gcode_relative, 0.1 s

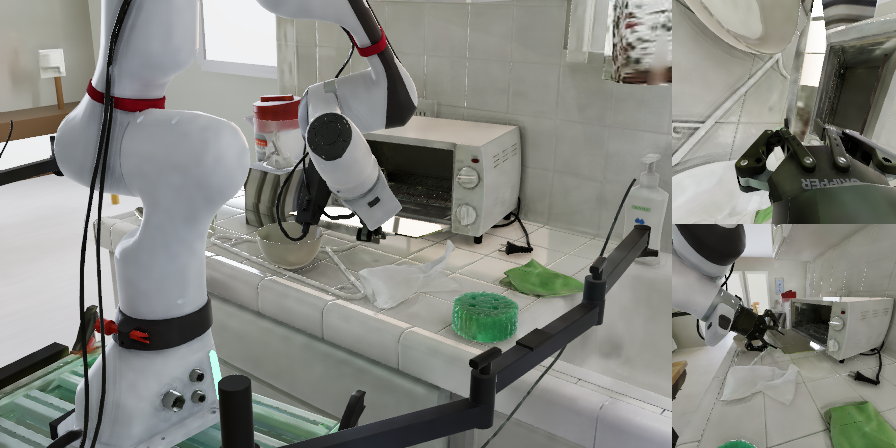R 535 -33 79, 76 15 -63, 62 14 77, 50. Camera -646 -658 529, 81 50 -32, 52 -85 -1

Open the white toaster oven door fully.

G91 G1 X0.3 Y0.3 Z-3.3 A0.0 B0.5 C-0.2 S49.7
